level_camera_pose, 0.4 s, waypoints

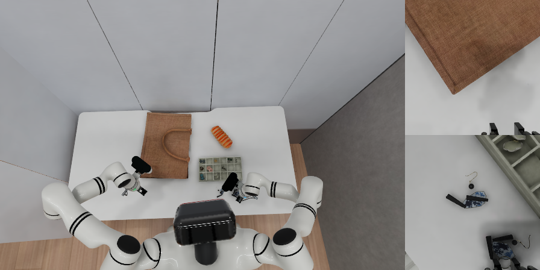R 198 1293 147, -1 100 0, 56 0 83, 18. L -294 1197 165, 0 100 0, 80 0 -59, 27. Camera 1303, 0 94 35, 100 0 0
R550823287499600500556500583018 L427799291500600500580500441027

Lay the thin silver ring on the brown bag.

R547811288499600500556500583000 L426799291500600500580500441026
